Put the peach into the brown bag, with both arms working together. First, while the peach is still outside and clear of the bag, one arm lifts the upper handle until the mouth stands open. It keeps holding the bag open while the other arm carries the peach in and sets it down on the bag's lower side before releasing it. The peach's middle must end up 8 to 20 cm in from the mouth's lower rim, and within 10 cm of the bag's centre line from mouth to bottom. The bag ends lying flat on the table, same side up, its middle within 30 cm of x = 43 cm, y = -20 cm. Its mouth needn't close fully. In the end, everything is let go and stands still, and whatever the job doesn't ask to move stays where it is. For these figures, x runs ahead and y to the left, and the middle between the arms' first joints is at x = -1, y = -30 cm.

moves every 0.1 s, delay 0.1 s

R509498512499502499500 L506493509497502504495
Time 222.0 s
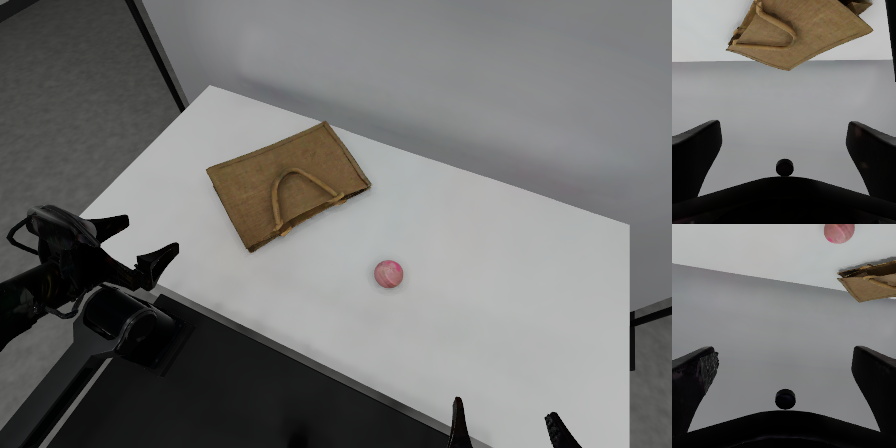C561 R547614246519544588402506518100 L425619308544547576413502549100

R518497524498503499500 L512486517495505508495
R524495532498504498500 L515479523494506510500
R526495537499504496500 L519476529495507510494
R525496539500504496500 L522478533495508509494
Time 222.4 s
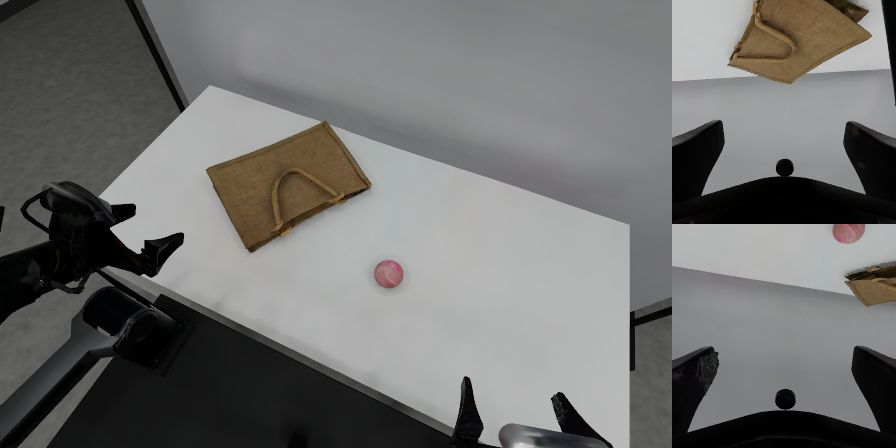C561 R552614252521547586402507520100 L428617313542557571415497553094

R524498538500504496500 L523481533495508509500
R522500538499502495500 L523485535494508508494
R520503538499501494500 L523489538494508508494
R519505539499500494500 L523492540494508507500
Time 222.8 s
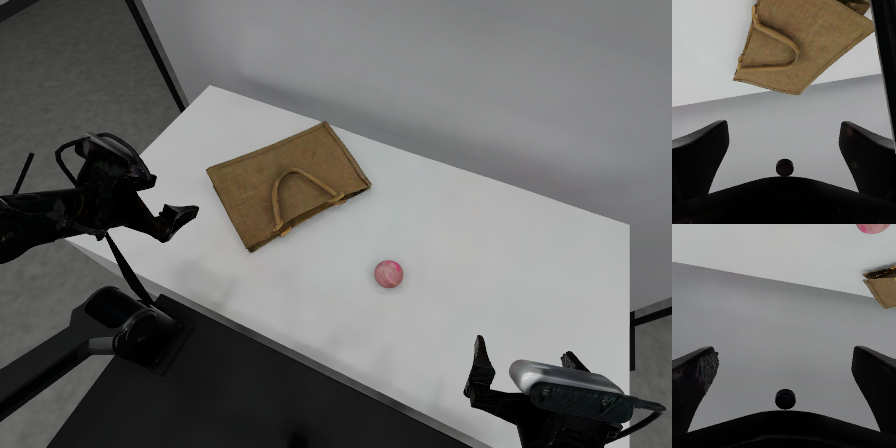C561 R559615264525549584403509523100 L434613323539568562421491560087

R513503527500500495500 L517494529497506503500
R510505527500499495500 L517498529497505503495
R509509530500498495500 L518501533496505504495
R510512536499498495500 L521503539495506505500
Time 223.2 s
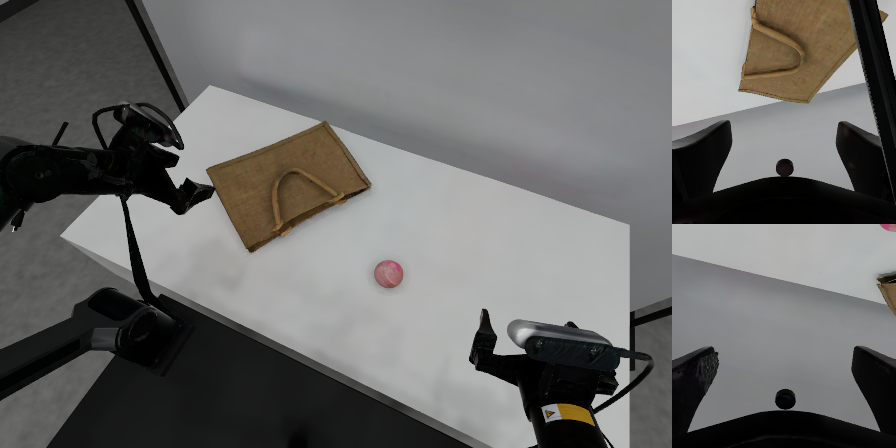C561 R564619275527550583404516522100 L441613334537576553427490567081

R508508528500498496500 L516501530497505503500
R504510527501497496500 L516505530498505502494
R502514529500496496500 L517510532497505502494
R501519533500495496500 L519512538496505503500
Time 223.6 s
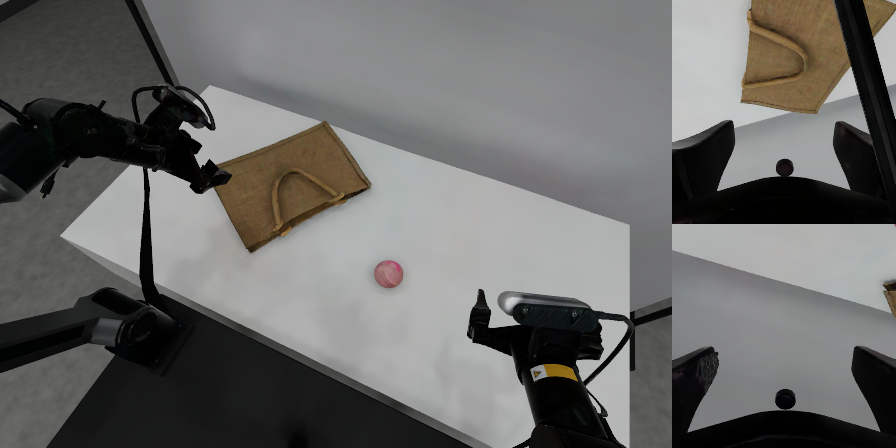C561 R566623283527550582404519520100 L445616343536582546431490572077

R501513526500496496500 L515509530497503502500
R498514524501495497500 L513511529497503501494
R495519526500494498500 L514515530497504501494
R493522529501492498500 L516520534496505502500
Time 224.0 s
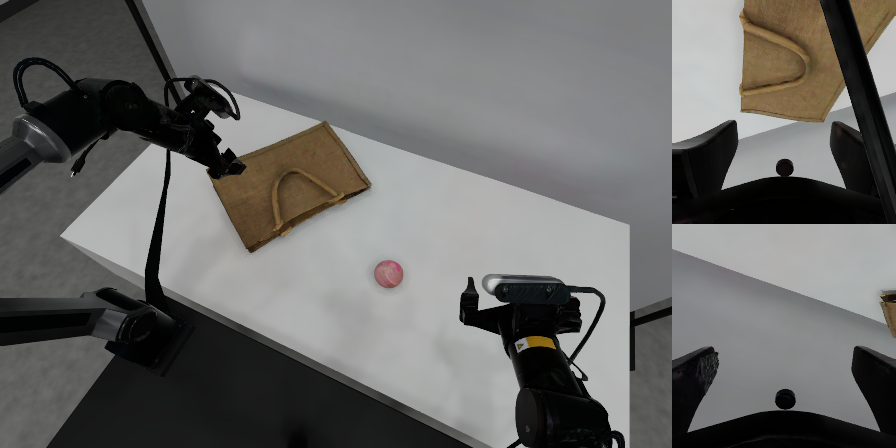C561 R566630292524551582404523513100 L450623353534586538436492576071

R495517522501494498500 L513514527497503501500
R491520520501493500500 L512516526498503501494
R488522520501492500500 L512520528497503501494
R485527522500491501500 L513526531496504502500
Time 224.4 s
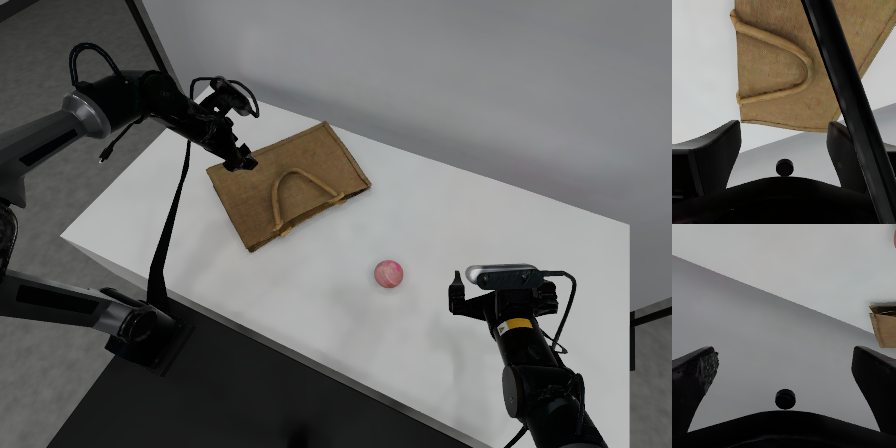C561 R564639299518553583403524506100 L454630361532589532440493580066

R488519517501493500500 L511519525497503501500
R487519515501493501500 L510521523498503500494
R484523514501492502500 L510524524498503500494
R481529515500491502500 L511530527497503501500
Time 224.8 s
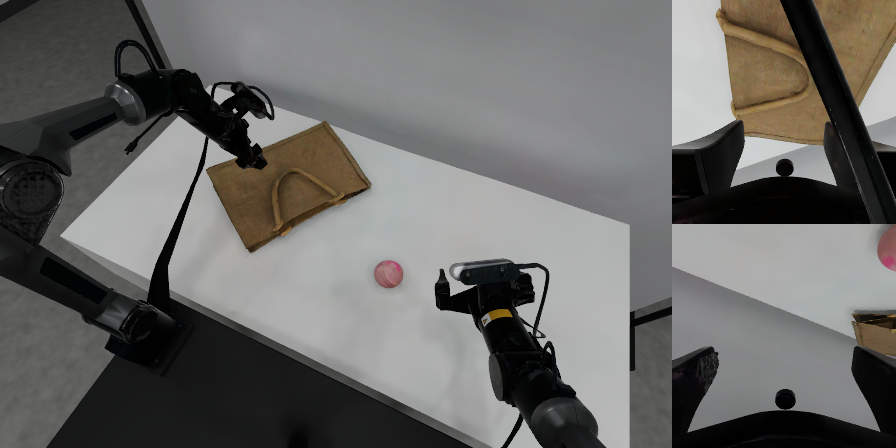C561 R560647304511554583403522498100 L457640368530592525444496582061

R484521511501493502500 L509522521497502500500
R483521509501492503500 L508523520498502500494
R480524508501491504500 L508526521498503500494
R476529507500490505500 L509533524497503500500
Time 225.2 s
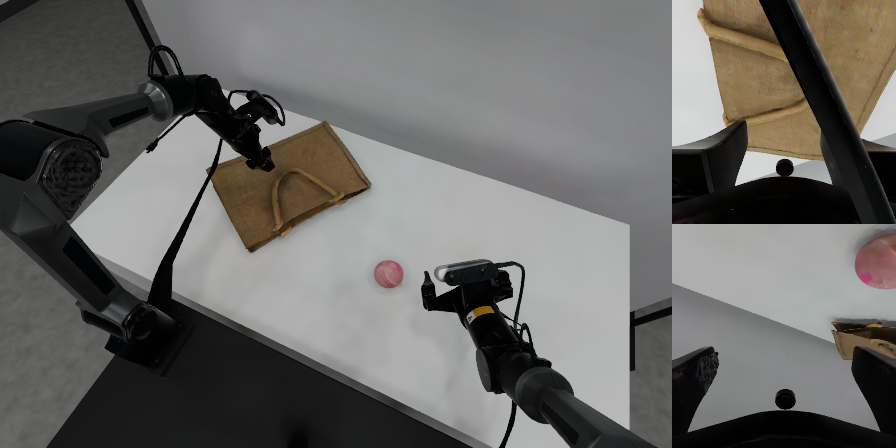C561 R555655307503555583402520491100 L459648373529594520446498584057

R481521505500493504500 L507525519498502500500
R480521503501493505500 L508524519498501500495
R477524501500492507500 L510526522499501499495
R474526499500491508500 L510529524499501499500
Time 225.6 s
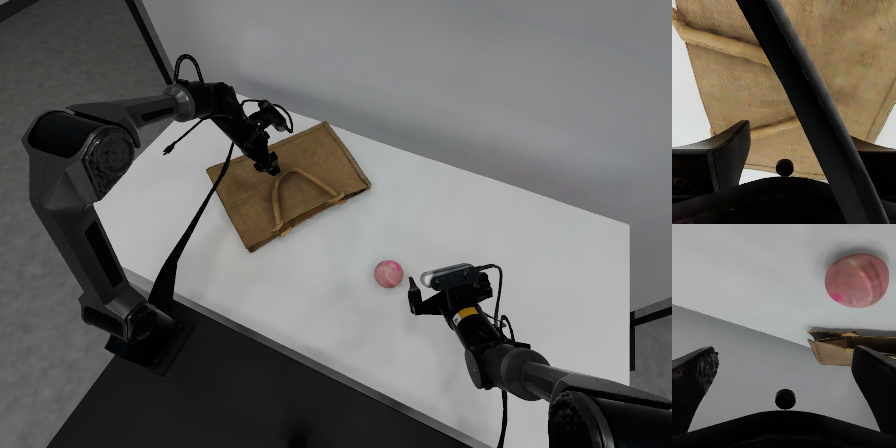C561 R549664308493557582403515482100 L461659378527595515449501586052

R479519499500493506500 L508523519
R481516498501494506500 L508518518500500499495
R483514498501495506500 L508514518501500499495
R484513497500496506500 L508513518
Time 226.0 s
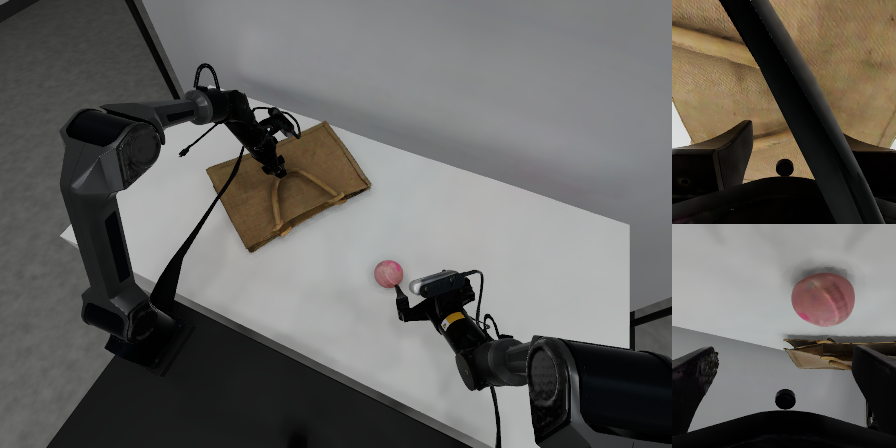C561 R543671307484557581404508475100 L463668383527595513450502587048

R486511497500496505500 L506511515
R488508497500497504500 L505509513
R490507497501497504500 L505506511
R491506498501498504500 L505505511
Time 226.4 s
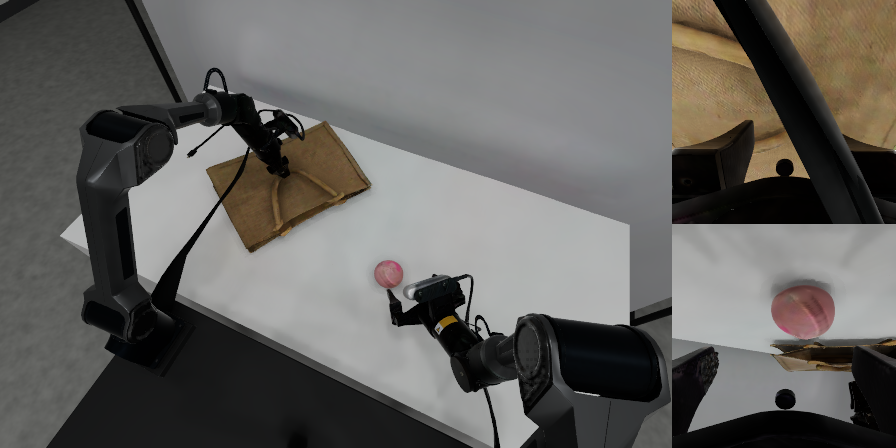C561 R539675306478557580404504471100 L465672386527596513450502587047

R491505498501498503500 L505504510
R492505498500498503500 L505504510
R492505498500498503500 L505504510
R494503498500498503500 L504502508
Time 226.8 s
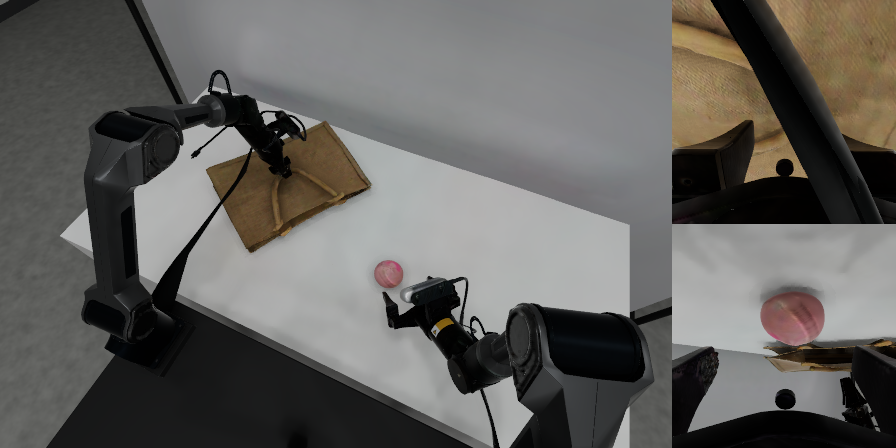C561 R537677306475556579405501470100 L465675388527596513450502587047

R495501499 L503500506
R497499500 L503498505
R497499500 L503498505
R498499500 L503498505
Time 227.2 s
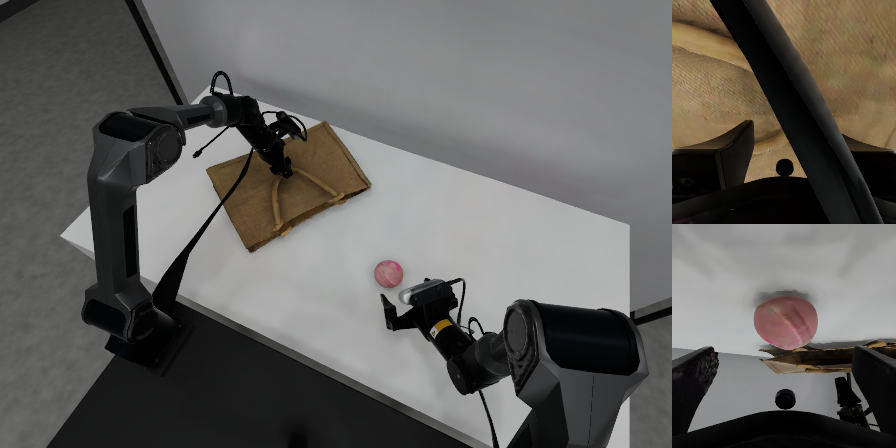C561 R536678305474556578405500468100 L466675389527595513450502587047

R498499500 L502498504
R498499500 L501499502
hold
hold
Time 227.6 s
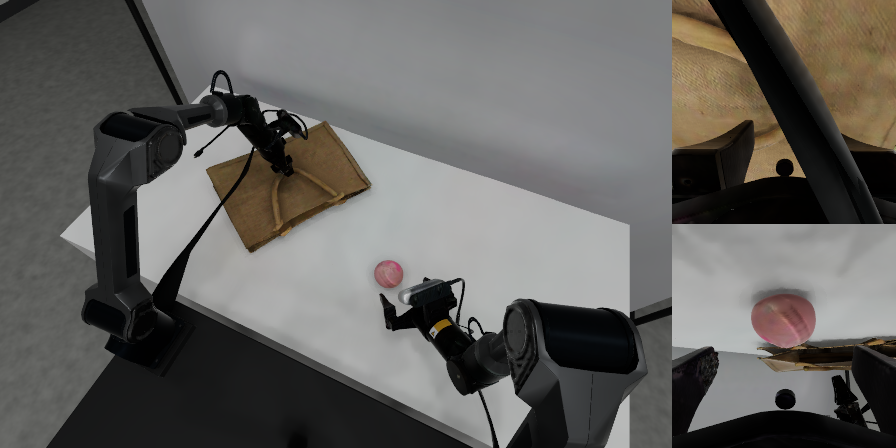C561 R536677306473555579405499468100 L466675390528595514450502587047

hold
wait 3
R497509509 L500507502
R495517518 L500514504
R494521526 L500519505
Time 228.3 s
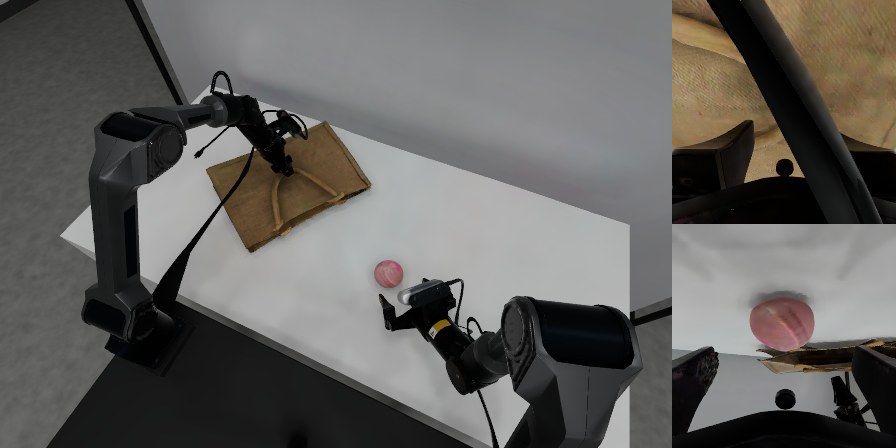C561 R535679306472556578406498467100 L466676390528595514450502587047

R495519529 L500518505
R498513522 L500512504
R498511519 L500508503
R498510518 L501506502
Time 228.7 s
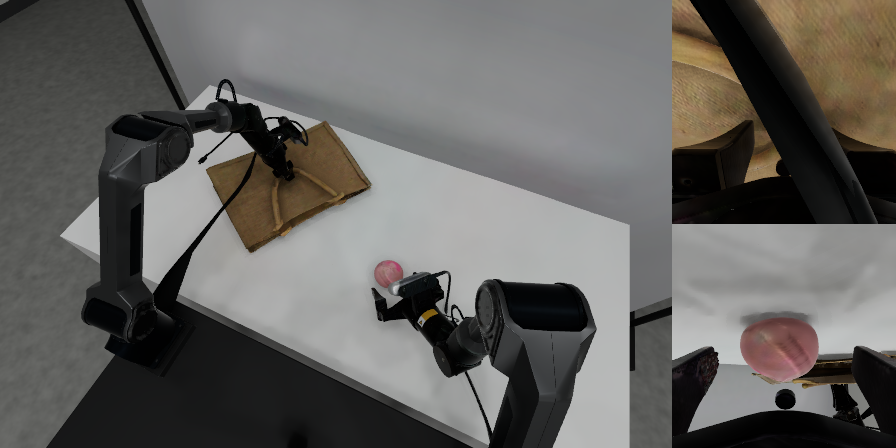C561 R532687312471556577406498466100 L466682391528595514450502587047

R499509518 L501506501
R500506515 L500505501
R500505512 L500505501
R500505511 L500505500
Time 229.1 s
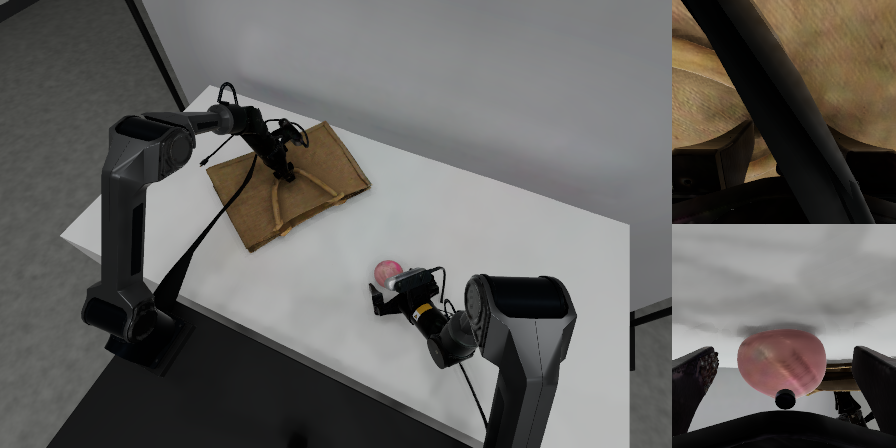C561 R531690317472556578406498467100 L466684392528595514450502587047

R500505511 L500506500
R500505511 L500507499
R501505509 L500508499
R501505508 L499509498
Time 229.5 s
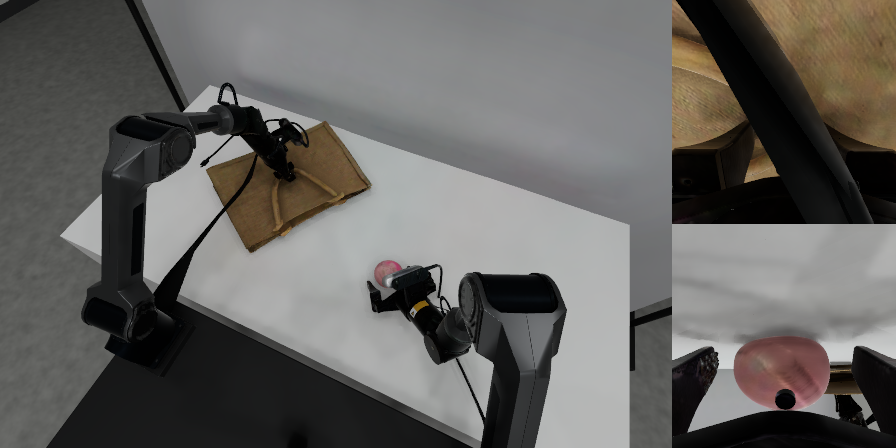C561 R531692319472555578406498467100 L467684392528595515450501587047

R502504508 L499510498
R502502507500502499494 L499509498499501500494
R502501506500502499494 L499508497498501501494
R502501504500502499488 L499507497498500501488
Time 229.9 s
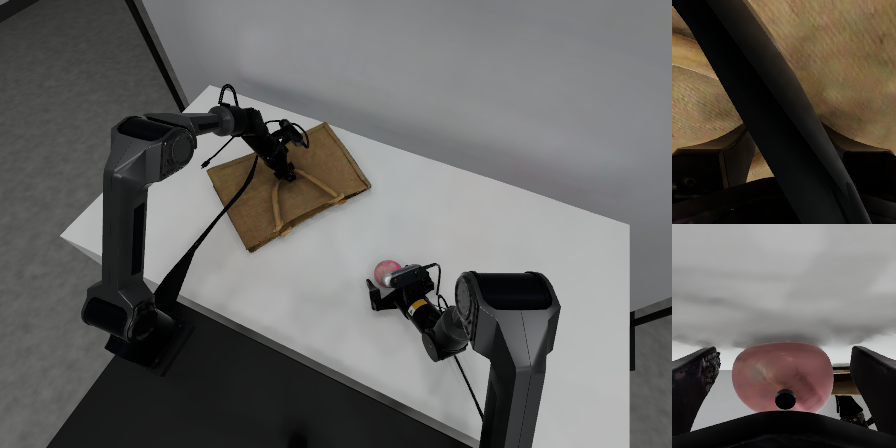C561 R530693320472555579406499467094 L467685393529594515450501587042

R503501504500501499488 L498507497498500501488
R503501504500501499488 L497507495498500501488
R503500504500501499488 L497508495498501501488
R502500503500501499488 L498507495498500501488
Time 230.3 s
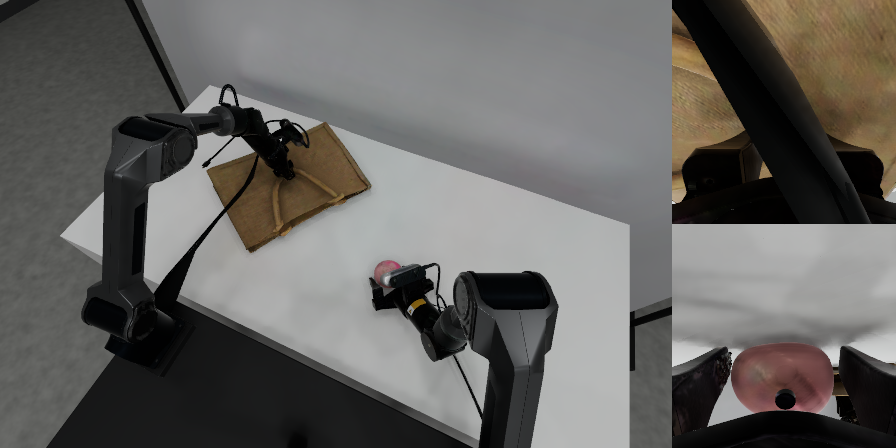C561 R530693320472555579405499468077 L467685393529594515450501587027

R502501501500501499488 L498506496498500501488
R501500501500500499488 L499504496499500501489
R501500500500500500488 L499503497499500501491
R500500500500500500488 L499503497499500501492
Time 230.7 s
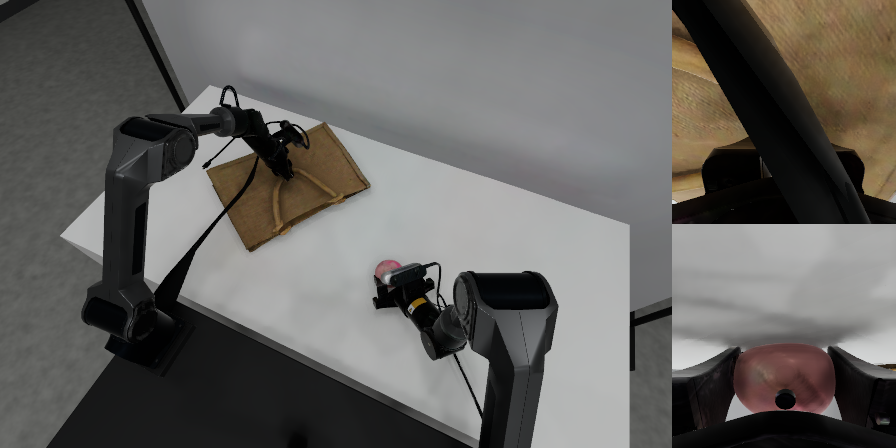C561 R531693321473555579405499469061 L467686393529595515450502587013

R499500500500500500488 L498502498499500501495
R499500500500500500494 L498502498499500501495
R500500500500500500494 L499502498499500500504
R500500500500500500494 L499502498
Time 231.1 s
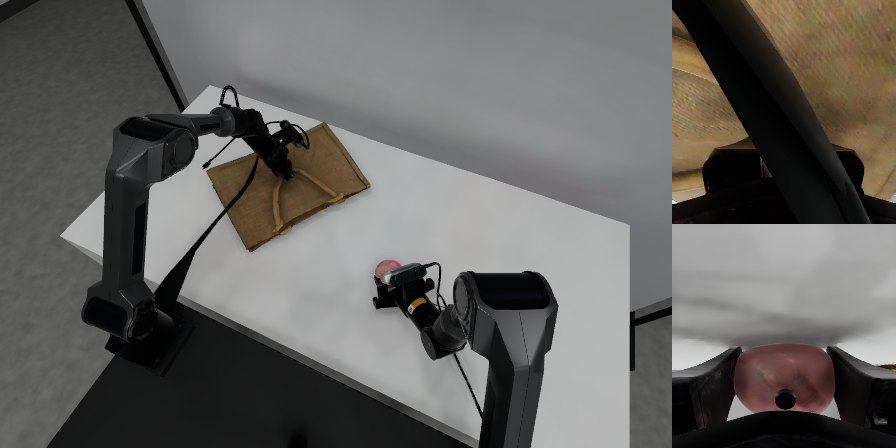C561 R531693321473555579405499469060 L467686393529595515450502587013

R500500500500500500504 L499502498
L499502498
L500501498
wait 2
R498494500 L503487494503500502500
R497487501 L506473490507500504500
R496485501 L508469490508500504500
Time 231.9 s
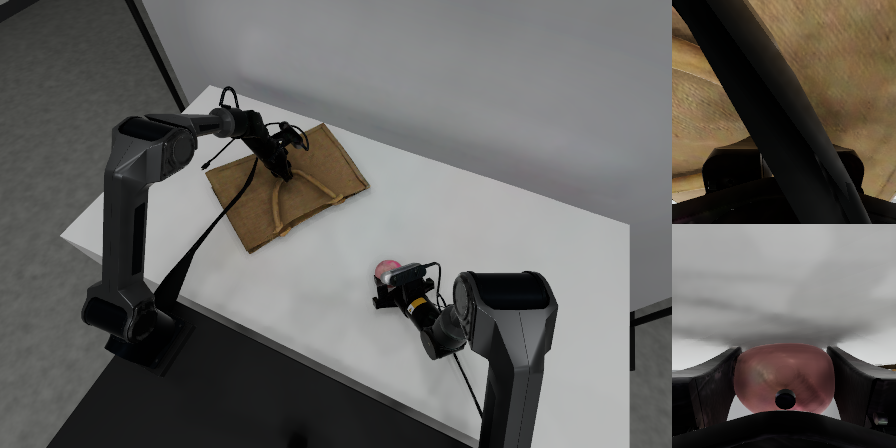C561 R530692321473556579405500468060 L466685390526595515450500586013

R496482501 L514460490510501504500
R495482500 L517454491512501504500
R495484499 L518451495513500502500
R492485500501500501500 L521448496515500502500
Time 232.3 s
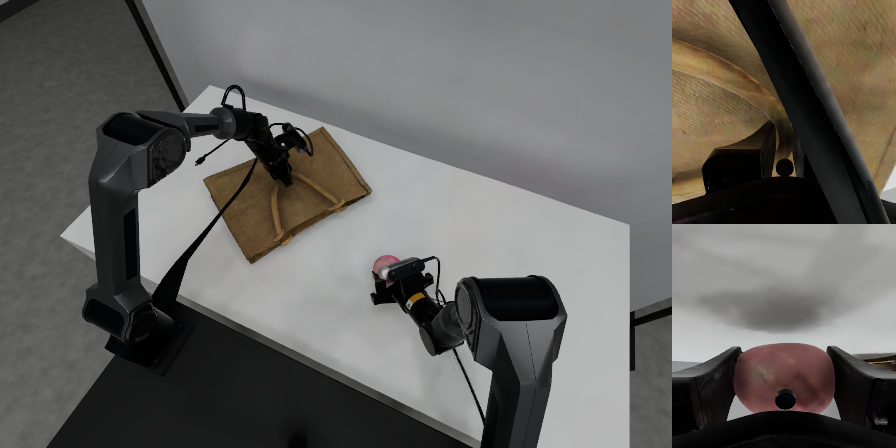C561 R529688322473555579405500468060 L467678384519596519452492587013

R489486500501499501500 L522447493515500501500
R488487501502499502500 L522448491515500501500
R485488502503498502500 L522447490515500501500
R482489503504497502500 L522445489515500502500
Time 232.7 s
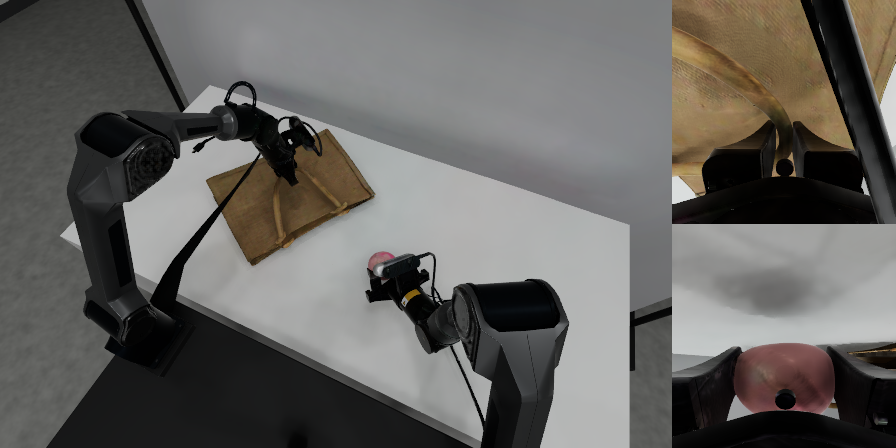C561 R525685322472555579406500466060 L471665379513594531453478586013

R480488505504497502500 L521447489514500502500
R477486508506497503500 L519445490514500502500
R476484510507497504500 L516443492514500502500
R478485510507497504500 L514445494513500501500
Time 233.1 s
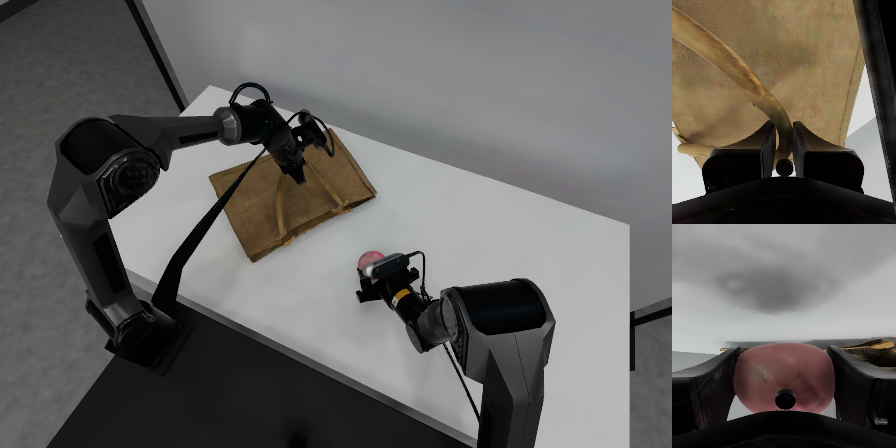C561 R519684323468553579407500462060 L475655375508591541456466583013

R477486510507497504500 L513442496513500500500
R477487509507497504500 L513440498513500500500
R478489508506497504500 L513441499513500499500
R486491506505498503500 L511452501510500497500
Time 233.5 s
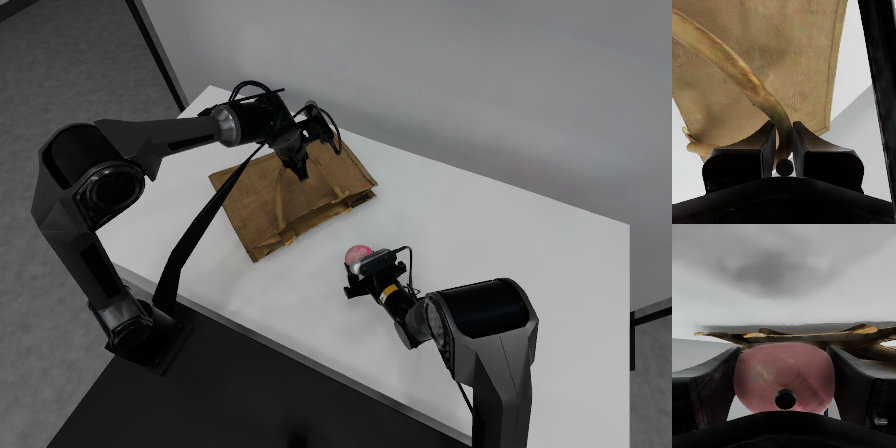C561 R511681325463548580409500458060 L477644372502587549459456580013

R493493504504499502500 L510457501509500497500
R497494503503500502500 L510460501509500497500
R499495503 L510459501509500497500
R499495503 L510460501508500496500
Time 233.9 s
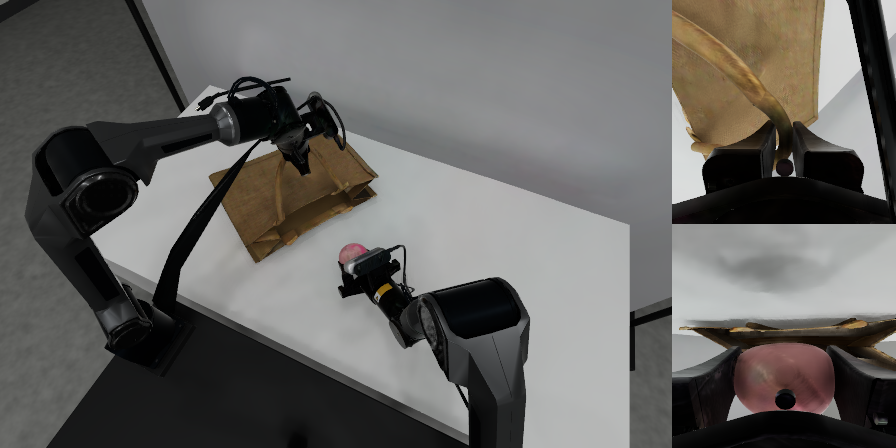C561 R509680326462546580410500457060 L478636371499584554461449577013

R499495503 L510463501507500495500
R499495502 L509465501507500495500
R499497501 L509466501507500495500
L509466501507500495500
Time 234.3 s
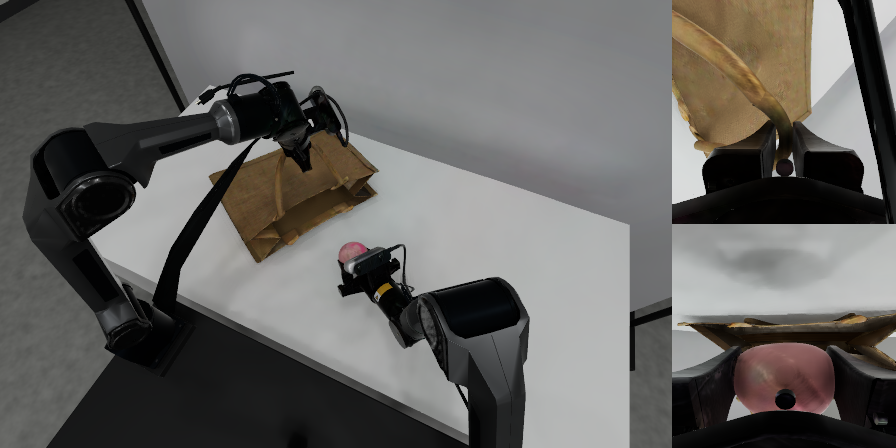C561 R508679326461544581410500457060 L478633371497583556462447576013

L509465501507501495500
L509468501507501495500
L508471501506501494500
L508474501505500494500
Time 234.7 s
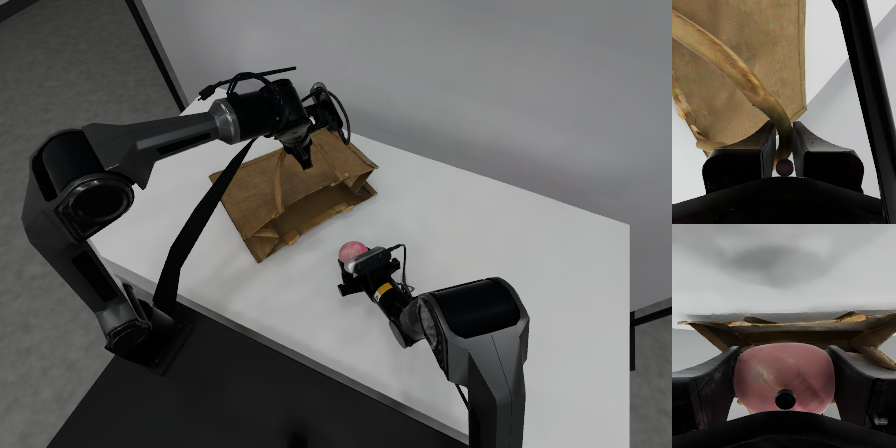C561 R508679326461544581410500457060 L478630371497581558463445575013

L508475502505500494500
L508475502505500494500
L508475502505500494500
L506480501504500495500
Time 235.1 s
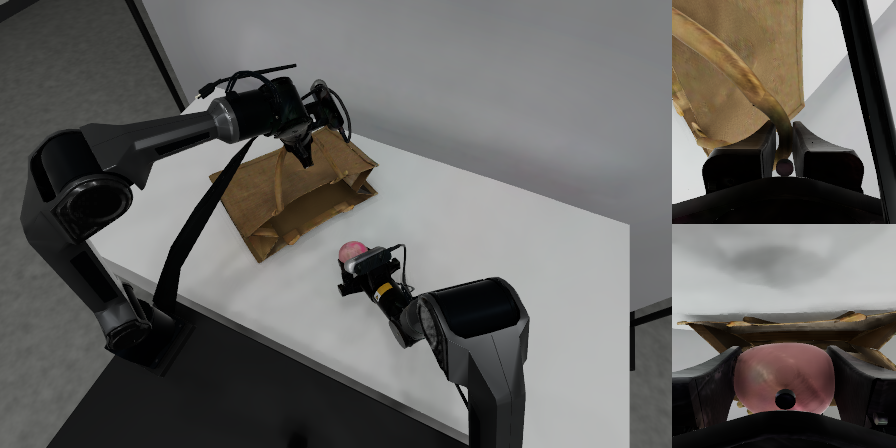C561 R508679326461544581410500457060 L479628371498580559462444574013

L503487500502500497500
L501494500
hold
hold
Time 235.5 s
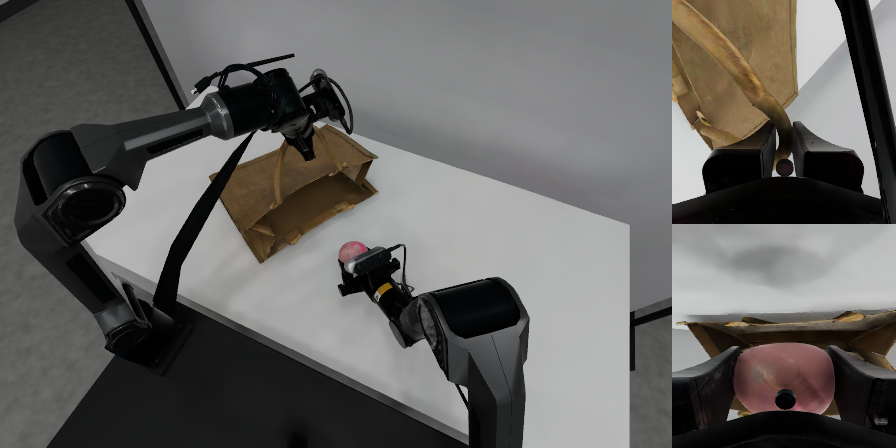C561 R508679326461544581410500457060 L480624371501579562460444572013

hold
R492501513
R484502525501498501500
R480504530
R479507531500497500500
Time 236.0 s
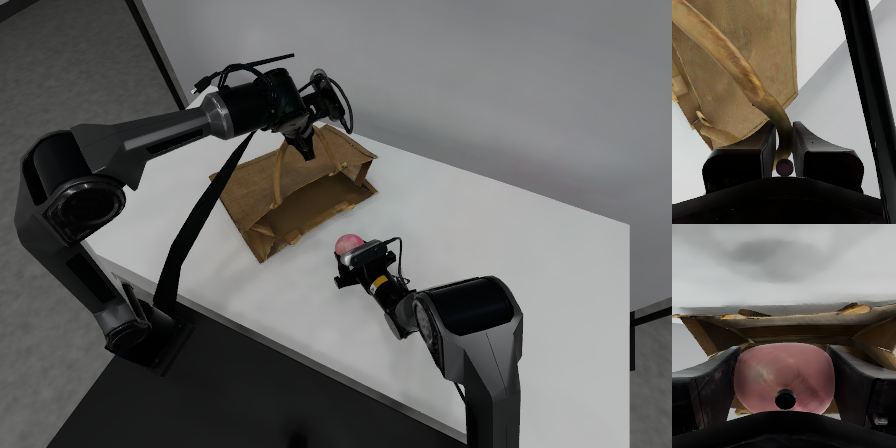C561 R506678332460541582410500457060 L480624371501579562460444572013

R478509531499497499500
R479509530499497499500
R477509530499497499500
R477509531499497499500
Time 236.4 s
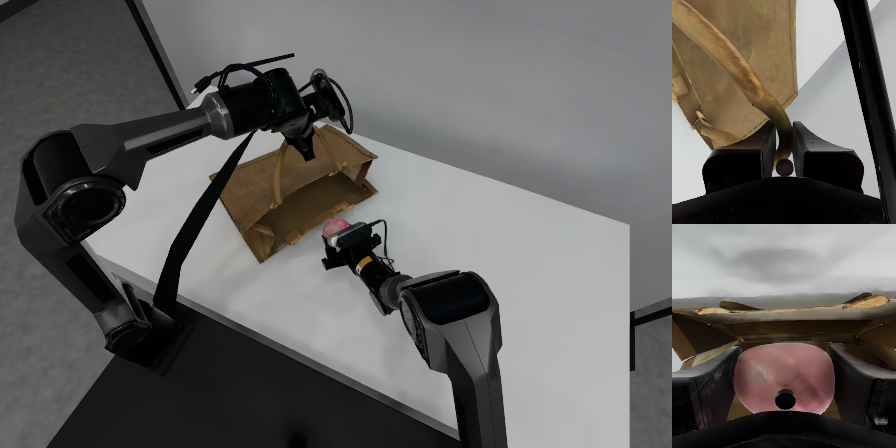C561 R497679345458538582411499454060 L480624371501579562460444572013

R478509529499497499500
R479510530499497499500
R479511532
R481511530
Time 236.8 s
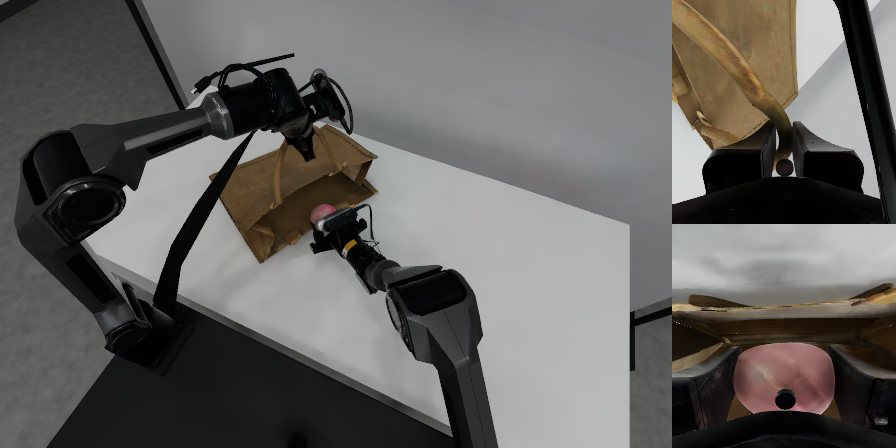C561 R490681357455537581412499452060 L480624371501579562460444573013

R480510530
R480511532
R482511529499500498500
R483511529
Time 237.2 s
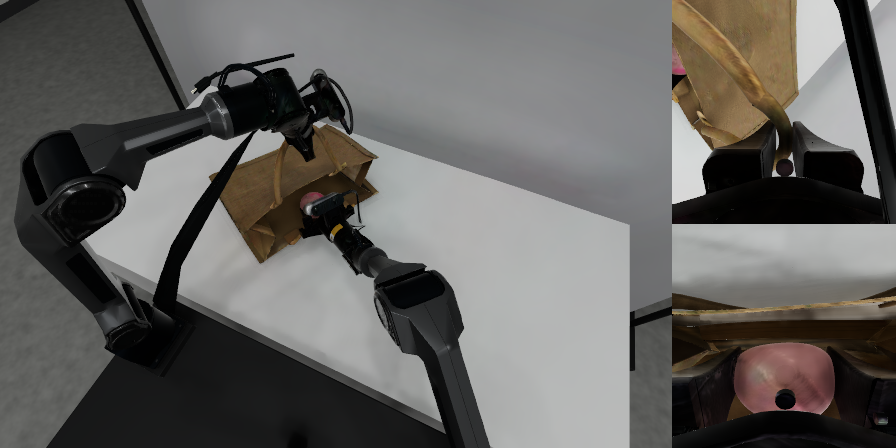C561 R484683366455537581412499452060 L480624371501579561460444573013

R484511528
R487510524
R489510519
R491509516
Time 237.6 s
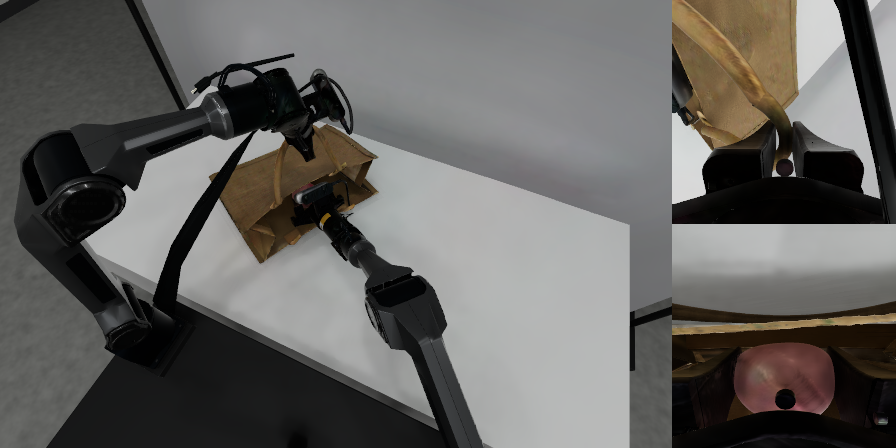C561 R477687376455536581412499452060 L480624371501579561460444573013

R493508514
R495508512
R497505510
R500506506
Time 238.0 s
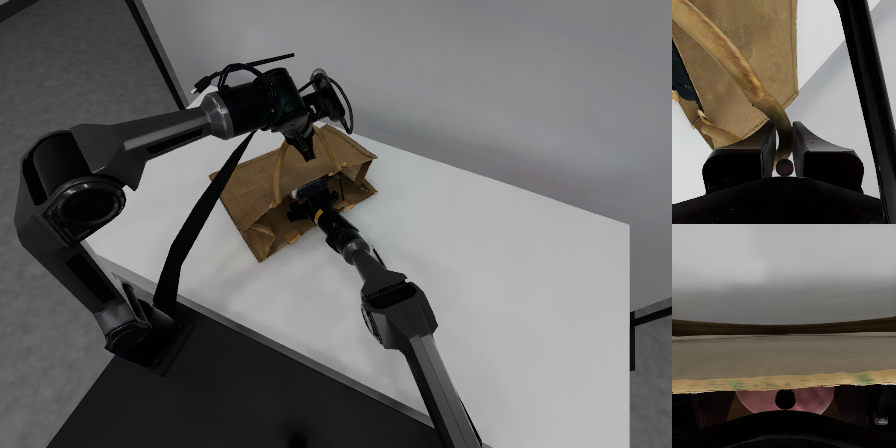C561 R475689381454537581413499451060 L480624371501579562460444573013

R502507503
R502509502
R503512502
R503512501
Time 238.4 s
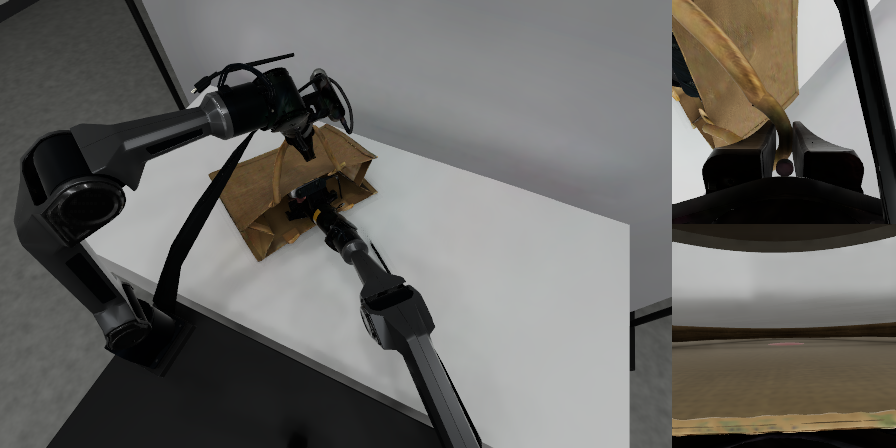C561 R474690381454536581413498451060 L480624371501579562460444573013

R504511500
R505510500498501497500
R505510500498501497500
R505509500498501497500
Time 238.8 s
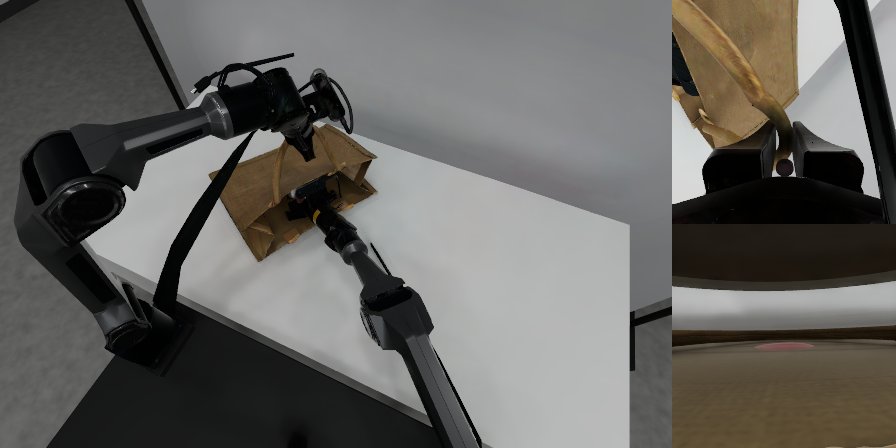C561 R474690382453536581413498451060 L480624371501579562460444573013

R505509500499501497500
R505509500499501497500
R505508500
R504508499
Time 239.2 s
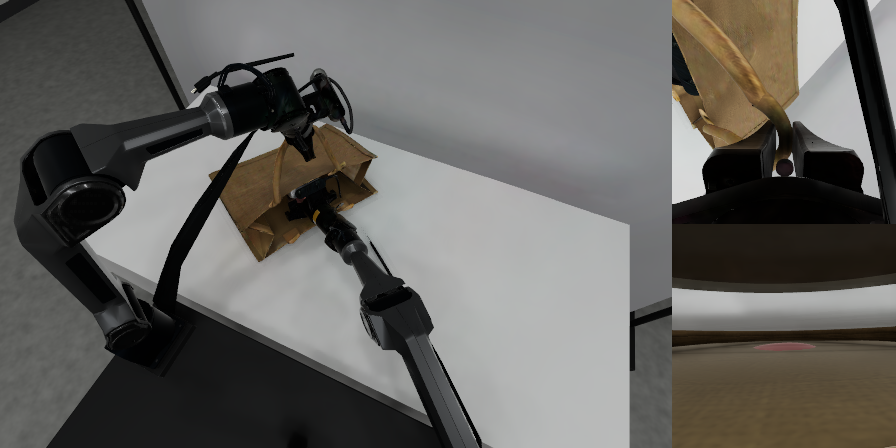C561 R474690382453536581413499451060 L480624371501579562460444573013

R504507499
R504507500
R504506500
R503506499
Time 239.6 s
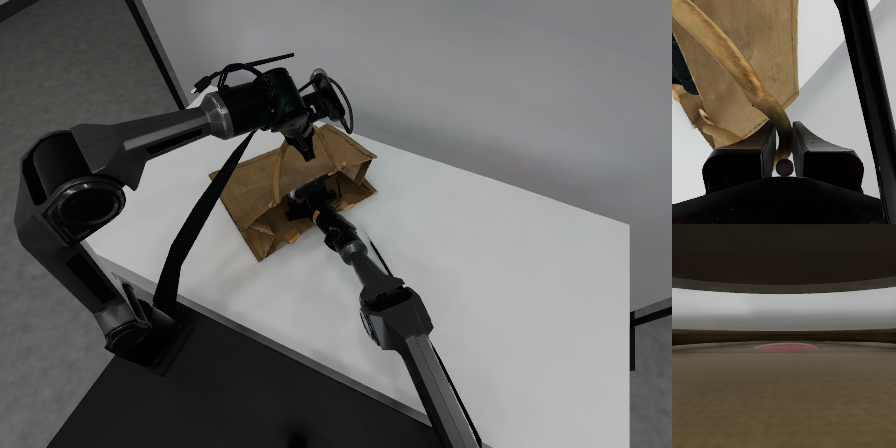C561 R474690382454536581413500450060 L480624371501579562460444573013

R503505499
R502504499
R502504499
R502504499
R502504499
R502504500
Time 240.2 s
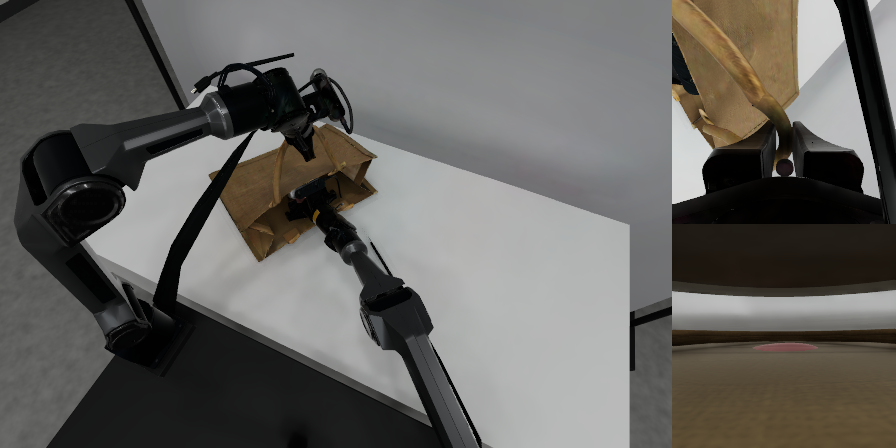C561 R474690382454536581413500451060 L480624371501579562460444573013

R502503500
R502503500
R501503500
R501503500
R501502500
R501502500
R501502500
